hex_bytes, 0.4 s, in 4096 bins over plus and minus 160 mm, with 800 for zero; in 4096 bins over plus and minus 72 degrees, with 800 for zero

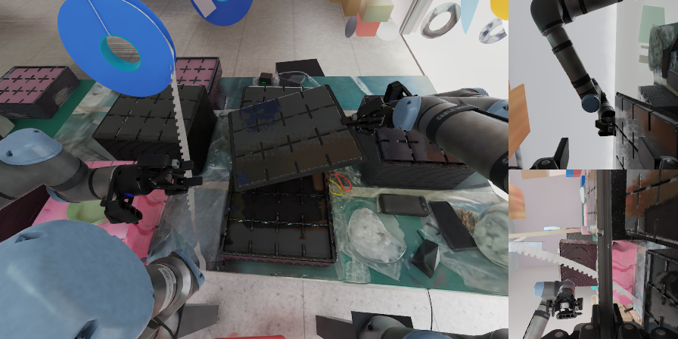R 240 452 440, -98 18 -1, 18 98 -1, 13. L -155 403 250, 100 -6 6, 6 100 0, 65. Camera 764, -4 84 54, 100 5 0

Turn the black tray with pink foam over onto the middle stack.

B258B57EE7CF86B814FF0800800800800800800400
